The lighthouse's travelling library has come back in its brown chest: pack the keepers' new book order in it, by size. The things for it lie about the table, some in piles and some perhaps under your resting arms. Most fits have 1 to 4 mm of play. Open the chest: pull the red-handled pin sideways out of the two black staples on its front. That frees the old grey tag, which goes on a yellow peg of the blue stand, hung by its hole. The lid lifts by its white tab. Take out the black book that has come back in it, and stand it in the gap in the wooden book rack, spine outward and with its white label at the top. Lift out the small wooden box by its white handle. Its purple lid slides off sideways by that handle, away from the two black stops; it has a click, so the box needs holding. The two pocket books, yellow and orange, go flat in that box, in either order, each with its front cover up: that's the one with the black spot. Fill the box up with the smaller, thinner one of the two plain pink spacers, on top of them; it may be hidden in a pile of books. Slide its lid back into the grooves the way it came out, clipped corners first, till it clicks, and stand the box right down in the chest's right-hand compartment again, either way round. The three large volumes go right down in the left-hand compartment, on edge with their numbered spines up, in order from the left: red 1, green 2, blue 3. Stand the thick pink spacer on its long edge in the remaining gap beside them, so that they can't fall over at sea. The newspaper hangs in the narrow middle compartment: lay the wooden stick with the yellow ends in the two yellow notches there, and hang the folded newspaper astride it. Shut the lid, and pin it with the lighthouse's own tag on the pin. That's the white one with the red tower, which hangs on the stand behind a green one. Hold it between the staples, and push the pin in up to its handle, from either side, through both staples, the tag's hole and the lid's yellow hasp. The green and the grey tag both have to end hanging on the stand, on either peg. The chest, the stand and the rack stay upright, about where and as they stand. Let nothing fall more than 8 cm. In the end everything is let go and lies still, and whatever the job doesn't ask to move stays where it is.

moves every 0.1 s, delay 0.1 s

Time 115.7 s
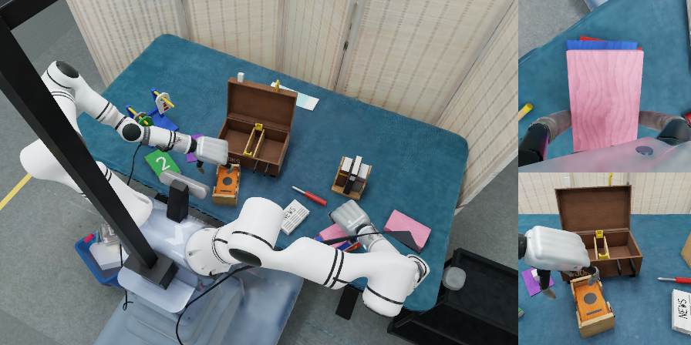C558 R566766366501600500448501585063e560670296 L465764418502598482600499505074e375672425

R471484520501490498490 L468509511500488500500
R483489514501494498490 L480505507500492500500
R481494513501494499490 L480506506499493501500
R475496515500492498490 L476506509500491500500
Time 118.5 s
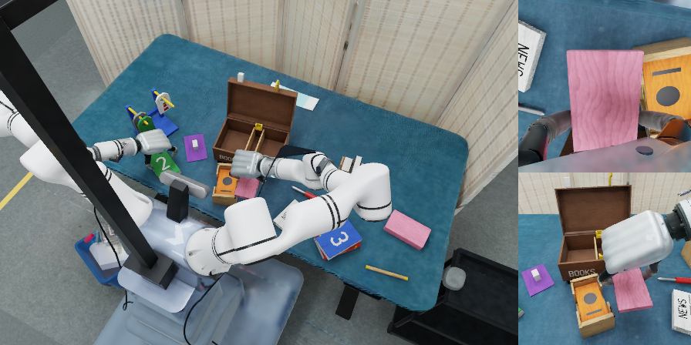C558 R495759407512599508405509529063e558668343 L419776435510598486580500560074e349676405

R468505515500491499490
R478504511500493499490
R483507508500494499490
R485509507500495499490e489511514
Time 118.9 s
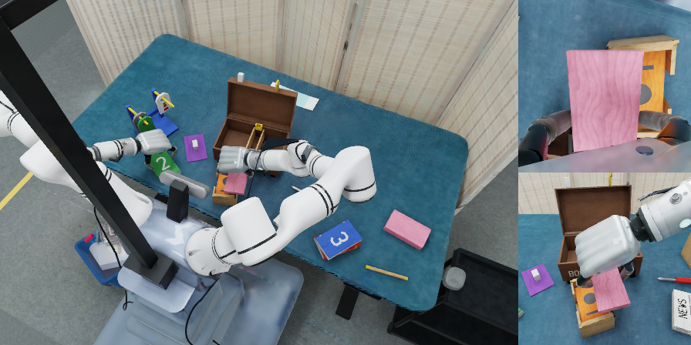C558 R485761413513599510402511519063e553670353 L419776435510598486580500560074e349676405

R485509506500496499490e490512511
R488507507501496499490
R490505505500497500490
R492504504500497500490
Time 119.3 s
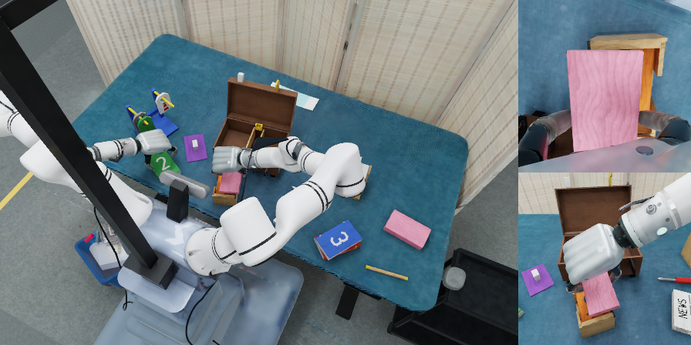C558 R481764415513599511402512514063e549673357 L419776435510598486580500560074e349676405

R493504503
R493504502500498500490
R493504502
R493504502500498500490
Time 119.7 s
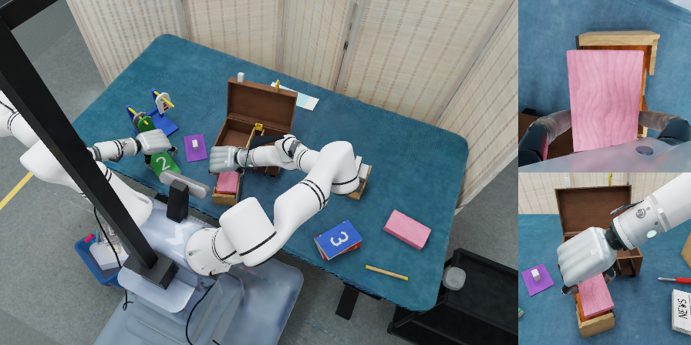C558 R478766416513599511401512512063e547674360 L419776435510598486580500560074e349676405

R495502501
R498501500
hold
hold
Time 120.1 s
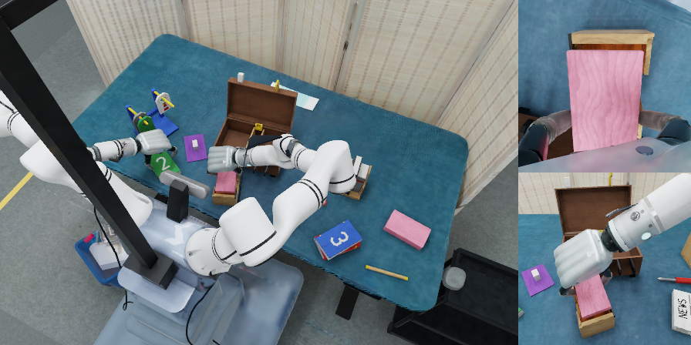C558 R477766417513598511401512511063e546675361 L419776435510598486580500560074e349676405

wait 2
R499499500499499500490
R498498500
R499501501
R500504500
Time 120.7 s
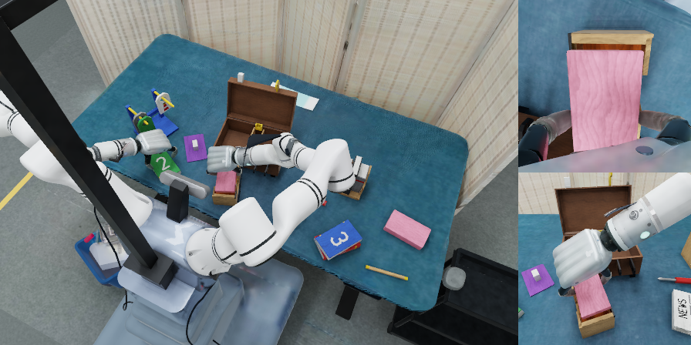C558 R477766417513599511401512509063e545675361 L419776435510598486580500560074e349676405

R500506500
R500507500
R500506499499500500490
R498503497
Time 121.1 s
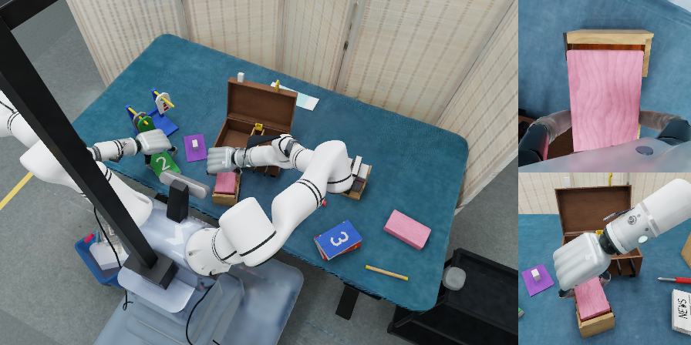C558 R476769417513599510401512509063e545677361 L419776435510598486580500560074e349676405

R496501496
R496501496
R499504498496500504490
R501506500493500507490
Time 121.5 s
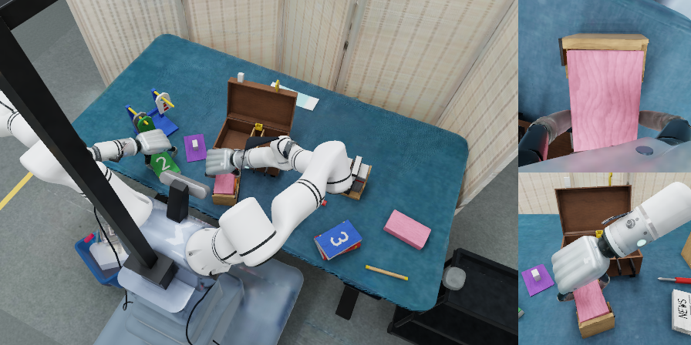C558 R475770416511599509401511508063e544678362 L419776435510598486580500560074e349676405

R501505501495501506490
R500504501495501506490
R500505501494500507490
R501504502495500505490
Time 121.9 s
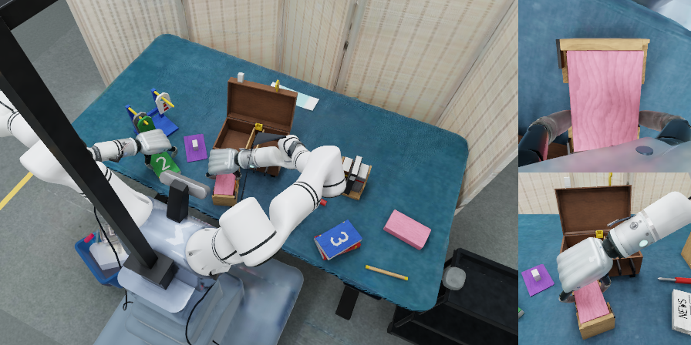C558 R476772416503600501400503508063e542683362 L419776435510598486580500560074e349676405

R499503501498500503490
R499504501
R501505502
R502505502
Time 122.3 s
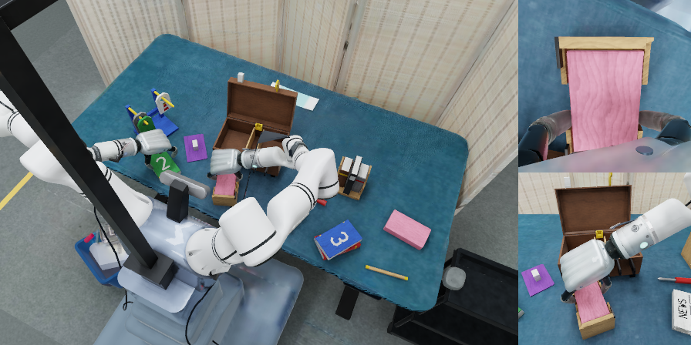C558 R476774416501600499400501508063e539686363 L419776435510598486580500560074e349676405

R501503501
hold
hold
hold
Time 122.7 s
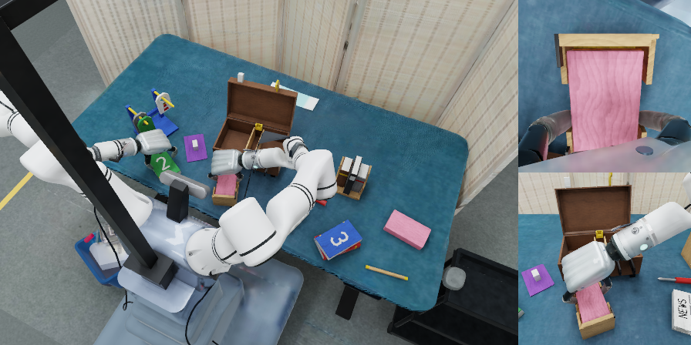C558 R477775417501600499400501508063e539687363 L419776435510598486580500560074e349676405

R500499500499501500525 L500500500500500500525
R500499500499501500525 L500500500500500500525
R500500501500500500518 L500500500500500500512
R500500501500500500506
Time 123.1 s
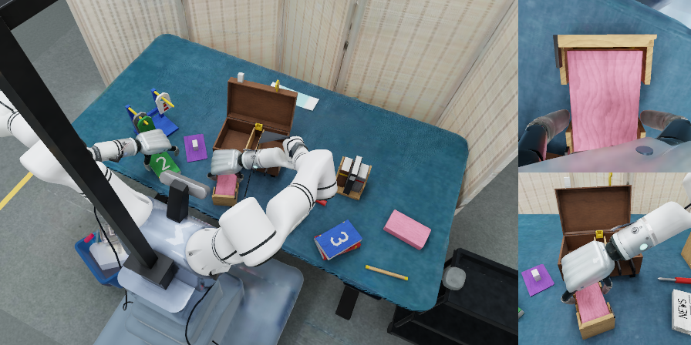C558 R477775417500600499400500509072e539686363 L419776435510598486580500560096e349676405

R499488500
R499476500
R501473501
R501478502
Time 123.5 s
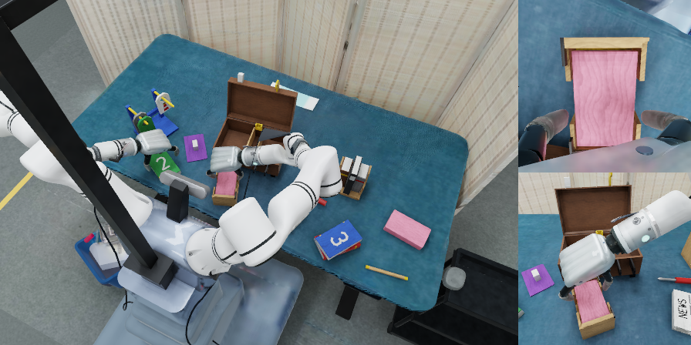C558 R476768416500600498400500509073e541682363 L419776435510598486580500560096e349676405

R500482501
R500490501
R500491501
R500491501
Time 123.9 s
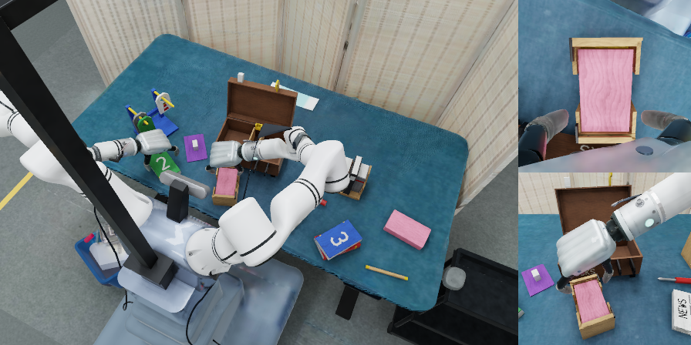C558 R476763416500600498400500509073e544677362 L419776435510598486580500560096e349676405

R500490502
R500492502
R500492501
R500492501
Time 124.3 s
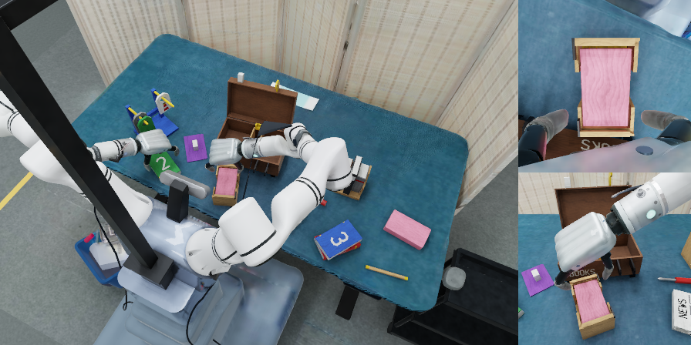C558 R477760416500600498400500508073e545675362 L419776435510598486580500560096e349676405

R500491501
R500495502
R499498502
hold
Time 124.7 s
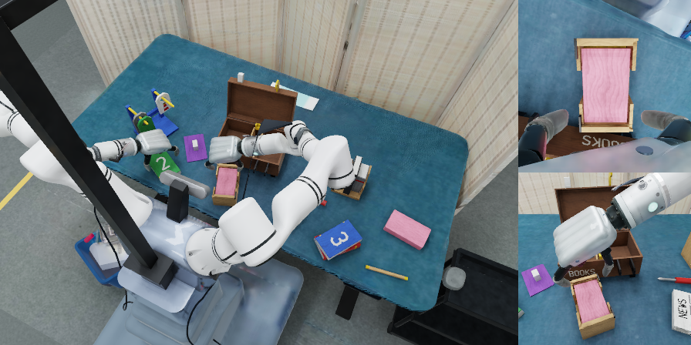C558 R477758416500600499400500508073e545673362 L419776435510598486580500560096e349676405

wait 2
L501505499
L502511498
L502512497
L501511497
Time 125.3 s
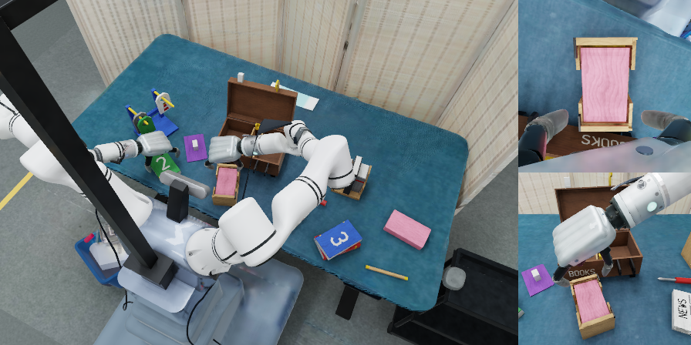C558 R476758417500600499400500509073e545673362 L419780434510598486580500560096e350679405

L501509497
L501508497
L501506498
L500504499
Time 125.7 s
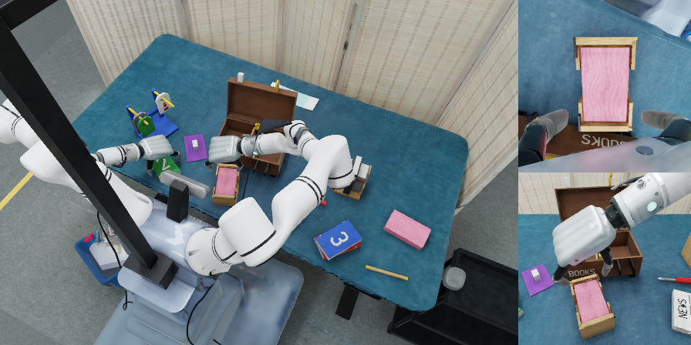C558 R476758417500600499400500509073e545673362 L420783434510598486580500560096e351682404

L500502499500500500460
L500501500500500500460
L500500500500500500460
L500500500500500500460
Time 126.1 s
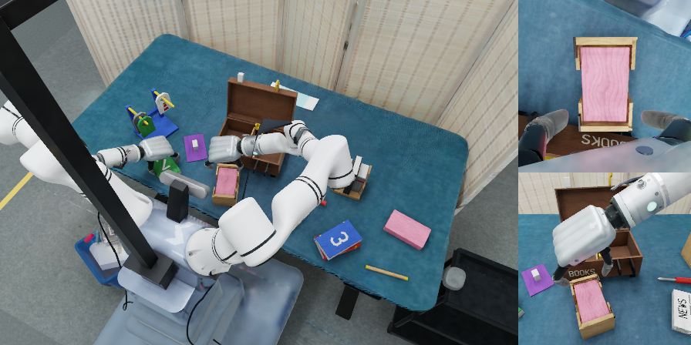C558 R476758417500600499400500509073e545673362 L420783434510598486580500560076e351682404

L500500500500500500460
L500500500500500500460
L501486501
L502472502
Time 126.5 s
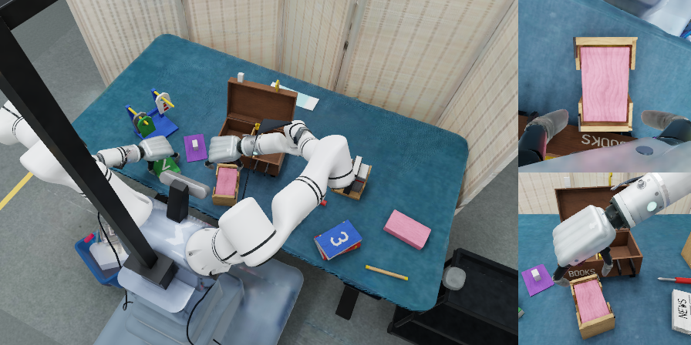C558 R476758417500600499400500509073e545673362 L419782433510598485580501560076e351681405

L512469513502497498490
L521474521502495497490
L525477523502494496490
L516485515502497497490
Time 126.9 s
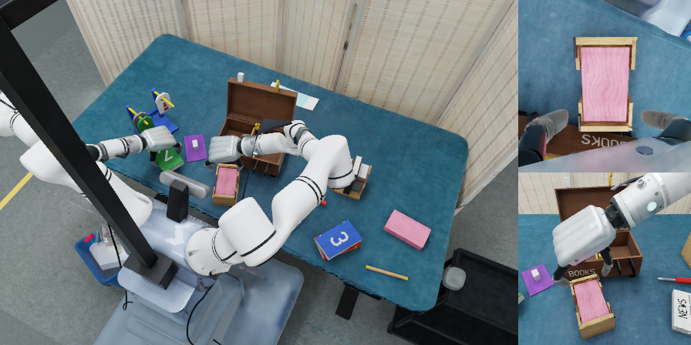C558 R476758417500600499400500509073e546672362 L425772439513598488576498564076e351676407

R501485502504501499500 L516487510498495497490
R501470504508503498500 L521486510494493496490
R502463505510503497500 L528480513494492495490
R502476503507502498500 L518486510497495497490
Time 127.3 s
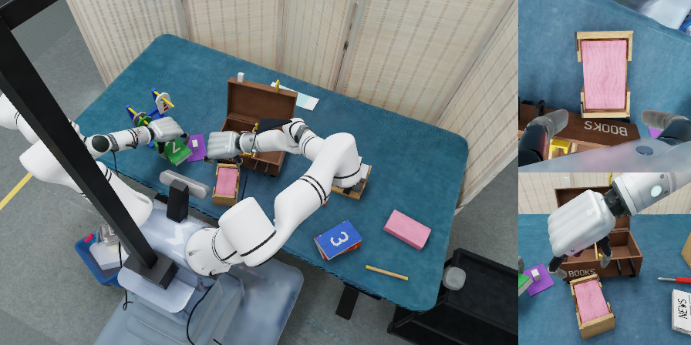C558 R476748418503600507401502511073e549666359 L433767443518597483570499571076e356675412

R502476503507502498496 L517488506496495497490
R503470504509503497500 L517488506493493497490
R502464506510504497500 L522484508493493495490
R502476504507503498500 L515489506495495497490
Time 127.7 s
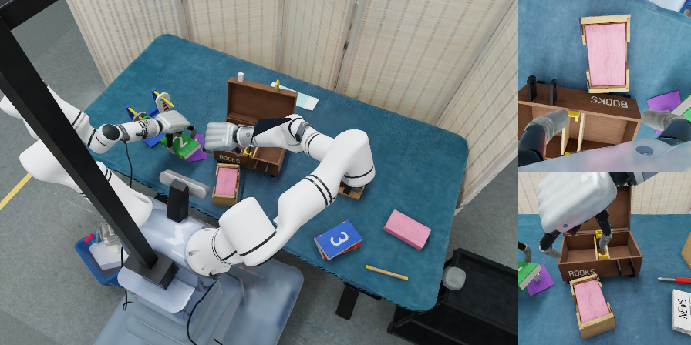C558 R477736420507598519401504516073e552658355 L439763445525594477563503577076e361671417

R502477506509503498500 L516489505494494497490
R503471509512504497500 L520487505491492496490
R502471509512504497500 L521485506492493496490
R503472512513505497496 L522485505491493495490
